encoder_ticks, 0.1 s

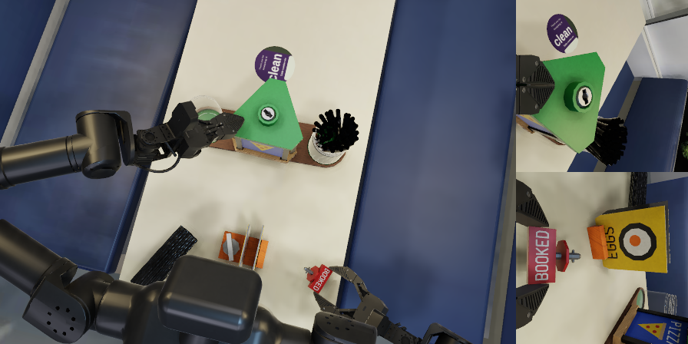R joints -22 -105 105 -115 -18 -52 0, 122 -251 45, 32 81 -49, 94 -35 2, 72. L joints -113 70 -113 -134 100 25 17, 451 53 227, 55 -61 -57, -74 -67 0, 0. Camera 166 -68 1259, 17 4 -98, 22 -98 -1
1800,852,3246,742,1849,1457,2047,72,765,2842,762,526,3181,2327,2236,0

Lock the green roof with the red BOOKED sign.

1772,906,3244,797,1909,1396,1996,30,765,2842,762,526,3181,2327,2236,0
